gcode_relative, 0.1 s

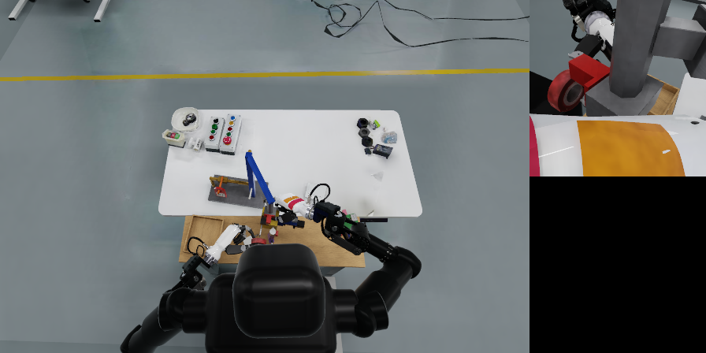R 325 -4 221, -38 82 -43, 88 46 10, 20, tips -70 114 181, -80 164 200, -69 120 144, -87 119 134, -108 124 126. L 236 57 186, -16 -99 -4, 99 -16 2, 17, tips -1 144 169, 5 187 182, 17 144 132, 32 153 122, 53 161 116. Camera -15 8 1237, 44 1 -90, 1 -100 -1

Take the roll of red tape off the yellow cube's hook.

T1 G91 G1 X0.0 Y0.0 Z0.0 A0.0 B0.0 C0.0 S3.2
T2 G91 G1 X-0.9 Y4.7 Z-1.5 A0.9 B-0.3 C-0.1 S0.0
